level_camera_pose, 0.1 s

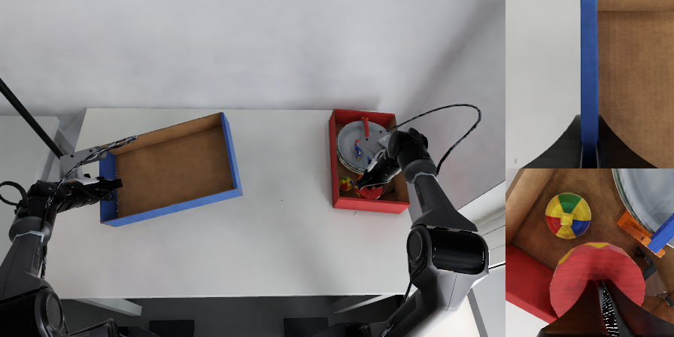R 346 770 383, 0 100 3, 86 -2 51, 8. L -337 737 345, 13 84 53, 95 -25 16, 9. Camera 850, 3 87 48, 100 -3 0
R586693346500600503586498551008 L416684336513584553595475516009

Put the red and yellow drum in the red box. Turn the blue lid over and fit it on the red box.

R587698346500600503586498551000 L416682339514581557594471519000
